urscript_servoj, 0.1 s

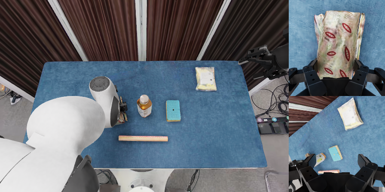R joints -74 13 55 -109 21 113 -52, 569 -373 320, 13 48 -87, -33 -80 -50, 85. L joints -39 21 24 -142 -25 158 -57, 453 163 30, -2 -1 -100, 33 -94 0, 67. Camera 199 -8 883, 39 3 -92, 6 -100 -1
servoj([-1.2953, 0.2292, 0.9604, -1.9088, 0.3665, 1.9643, -0.9147]) # right
rq_move(1) # right
servoj([-0.6743, 0.3650, 0.4169, -2.4787, -0.4302, 2.7617, -0.9994]) # left
rq_move(54) # left

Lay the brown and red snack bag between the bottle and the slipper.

servoj([-0.6620, 0.3852, 0.4056, -2.4601, -0.4455, 2.7847, -0.9894]) # left
